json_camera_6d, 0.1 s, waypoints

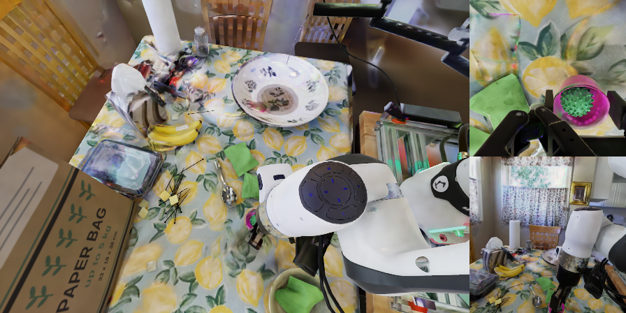R 63 166 552, -13 38 92, -56 73 -38, 58. Camera 638, 1 -45 -89
{"arm": {"position": [0.063, 0.166, 0.552], "rotation": [0.815, 0.568, -0.116, -0.564, 0.731, -0.383], "gripper": 0.058}}

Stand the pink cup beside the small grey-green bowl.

{"arm": {"position": [0.080, 0.182, 0.543], "rotation": [0.852, 0.519, -0.065, -0.500, 0.773, -0.390], "gripper": 0.018}}
